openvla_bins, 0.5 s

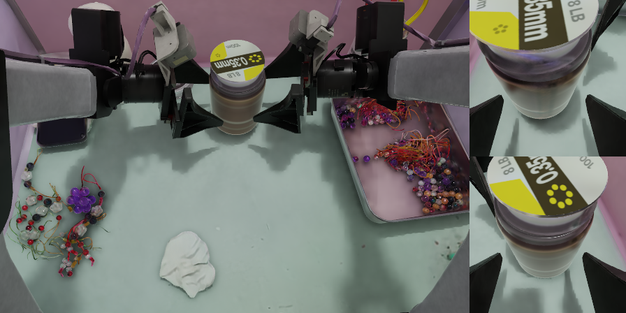R 47 -104 596, -97 -3 24, 14 -89 44, 87. L -39 -98 597, 94 -6 32, 21 87 -45, 87. Camera 562, 3 -45 -89

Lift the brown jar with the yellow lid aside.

118 126 129 127 127 124 255 138 125 129 128 129 133 255
